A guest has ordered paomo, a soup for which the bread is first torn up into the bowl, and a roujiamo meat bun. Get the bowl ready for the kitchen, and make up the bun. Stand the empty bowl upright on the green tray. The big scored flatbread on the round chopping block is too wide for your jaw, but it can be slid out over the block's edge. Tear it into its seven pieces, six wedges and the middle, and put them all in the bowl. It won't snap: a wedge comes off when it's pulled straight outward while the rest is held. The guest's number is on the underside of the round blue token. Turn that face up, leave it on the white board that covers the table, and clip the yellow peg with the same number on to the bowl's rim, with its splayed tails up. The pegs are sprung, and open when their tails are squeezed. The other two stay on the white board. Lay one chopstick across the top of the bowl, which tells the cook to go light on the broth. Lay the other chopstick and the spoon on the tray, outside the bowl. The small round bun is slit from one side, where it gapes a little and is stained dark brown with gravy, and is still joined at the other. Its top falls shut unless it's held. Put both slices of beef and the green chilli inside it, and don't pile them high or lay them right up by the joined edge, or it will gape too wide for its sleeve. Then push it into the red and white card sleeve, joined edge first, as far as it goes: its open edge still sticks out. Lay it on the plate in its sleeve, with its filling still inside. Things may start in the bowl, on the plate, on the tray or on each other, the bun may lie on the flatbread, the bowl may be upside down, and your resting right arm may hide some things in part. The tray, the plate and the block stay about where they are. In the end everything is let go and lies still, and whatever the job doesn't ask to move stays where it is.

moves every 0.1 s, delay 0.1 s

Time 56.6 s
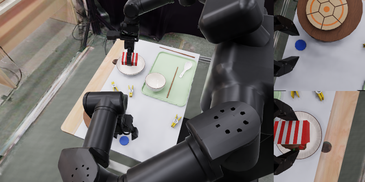C555 R492717461499600500511500599089e554605457 L486715336500600500599500490070e480617268

R503523500 Le494487503
R503517500 Le493483503
R502509501500500500516 L495499498
R502504501500499500516 L498499499
R501502500500500500513
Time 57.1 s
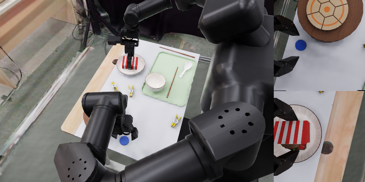C555 R492725462500600500511500599094e552609455 L486715336500600500600500490070e478613269

R501502500500500500507 Le498495502
Le498495502
R502501500
R502501500
R502501500
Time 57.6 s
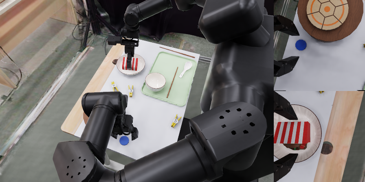C555 R492726462499600500510500599105e552609455 L486715336500600500600500490070e478612269

R502501500
R502501500
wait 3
R495504499
R490506498
R490505496
R493503496
R496502496
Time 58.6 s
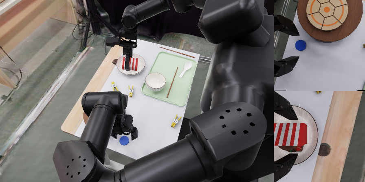C555 R489727460499600500510500599105e549610452 L486715336500600500599500490070e478612270

R498501494
R499501494
R499500492
R498500494
R498500497
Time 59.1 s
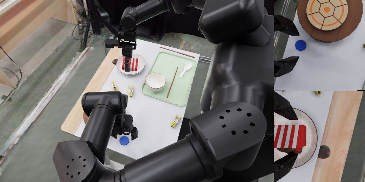C555 R488728458500600501510499599105e548610452 L486715336500600500599500490070e478612270

R499496501
R499493504
R499487504
R499483503
R499481502
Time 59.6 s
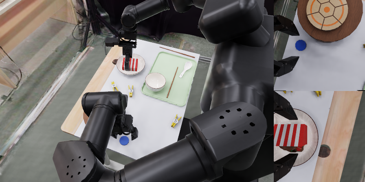C555 R489725459500600500510500599105e549609453 L486715336500600500599500490070e478612270

R499480501
R498487500
R497495500
R498498500
hold
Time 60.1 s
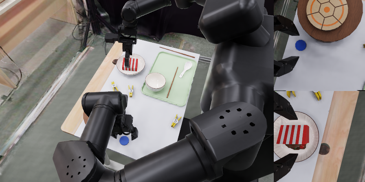C555 R489719459500600500510500599105e551606455 L486715336500600500599500490070e478612270

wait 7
L499511500
L497521499
L501524497
L502522497
L502517498
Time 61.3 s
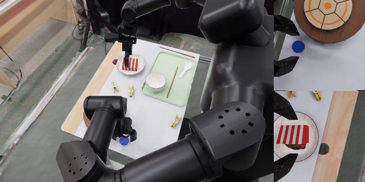C555 R489719459500600500510500599105e551606455 L485722337499600500599501490070e478614271

L502513498
L502507499500500499470e499498504
L502503499500500499470e498496503
L499500499499501500477
L500500500500501500492
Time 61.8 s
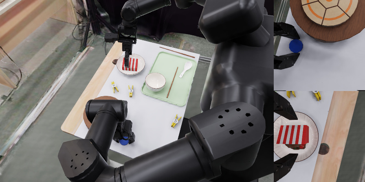C555 R489719459500600500510500599105e551606455 L485726336500600500599500490047e478615272

L500500499500500500495
L501500499500500500495
L501500499500500500495
L501500499500500499505
R501489499 L501487499
